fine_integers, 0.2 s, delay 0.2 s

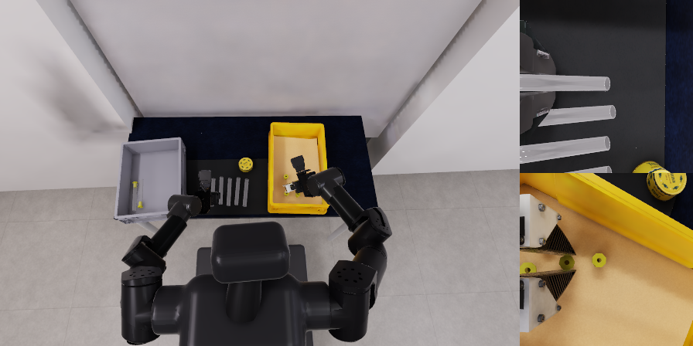R 531 -203 39, 34 14 -93, 37 -93 -1, 23. L 499 189 18, 50 0 -87, 0 -100 0, 19. Camera 21 -29 1385, 39 -1 -92, -1 -100 1
53115,-20319,3879,-29590,-5618,-5698,2269,49947,18907,1759,30352,-47,8097,1851

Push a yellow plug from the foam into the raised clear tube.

52476,-19897,7880,-29402,-5345,-5682,832,49111,18612,5106,29991,-834,8670,616
